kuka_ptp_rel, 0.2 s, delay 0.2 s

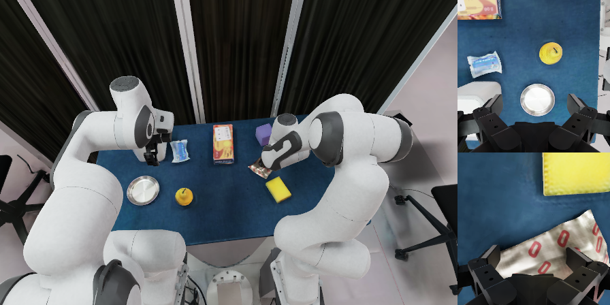R joints -24 19 23 -146 -25 162 134, 445 -217 15, 0 1 -100, -39 92 1, 85. L joints 0 -41 -1 -153 -1 112 45, 333 243 312, 1 -1 -100, -100 0 -1, 85. Camera -159 3 1097, 53 -1 -85, -2 -100 0

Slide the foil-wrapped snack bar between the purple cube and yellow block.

R: PTP_REL {A1 -3.23, A2 -4.90, A3 4.67, A4 -0.68, A5 6.42, A6 -3.71, A7 -4.62}
R: GRIP(84.9)
